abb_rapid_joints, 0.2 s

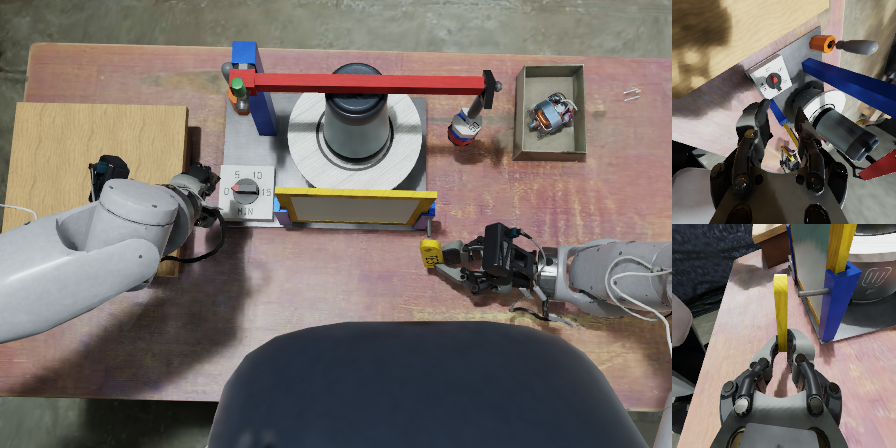R joints -6 -62 -80 -72 -19 -19 -71, 305 -137 77, 10 96 -27, 96 -16 -23, 11. L joints 23 -26 -5 -123 -110 36 51, 385 210 198, 41 -11 -91, 84 -34 42, 31. Camera 188 23 1067, 17 0 -98, 3 -100 0
T_ROB_R: MoveAbsJ [-6.4,-62.1,-80.1,-71.8,-18.9,-18.8,-70.9], vmax, fine, tool0;
T_ROB_R: g_MoveTo 11.1;
T_ROB_L: MoveAbsJ [22.6,-25.6,-5.4,-123.1,-109.8,36.4,50.6], vmax, fine, tool0;
T_ROB_L: g_MoveTo 30.6;

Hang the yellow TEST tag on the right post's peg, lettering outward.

T_ROB_R: MoveAbsJ [-7.7,-60.4,-76.9,-70.6,-21.1,-19.4,-69.9], vmax, fine, tool0;
T_ROB_R: g_MoveTo 0.0;
T_ROB_L: MoveAbsJ [21.5,-26.9,-6.3,-120.8,-114.7,37.8,52.1], vmax, fine, tool0;
T_ROB_L: g_MoveTo 30.3;
